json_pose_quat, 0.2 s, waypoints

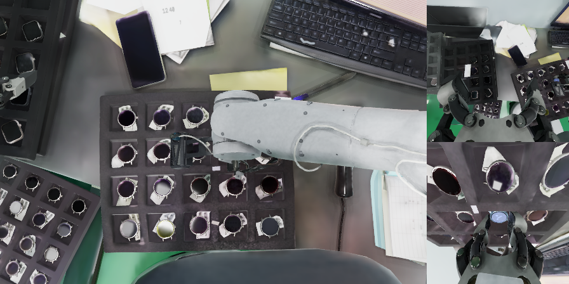R 366 -20 32, 0 0 -100, 100 2 0, 39. L 455 356 315, 77 -19 -61, -25 -97 -1, 121. Camera 205 19 991, 18 0 -98, 0 -100 0
{"right": {"position": [0.366, -0.020, 0.032], "rotation": [0.000, 0.701, 0.713, 0.002], "gripper": 0.039}, "left": {"position": [0.455, 0.356, 0.315], "rotation": [0.049, 0.890, -0.117, 0.438], "gripper": 0.121}}

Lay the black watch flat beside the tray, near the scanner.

{"right": {"position": [0.365, -0.020, 0.052], "rotation": [0.001, 0.702, 0.712, -0.001], "gripper": 0.051}}
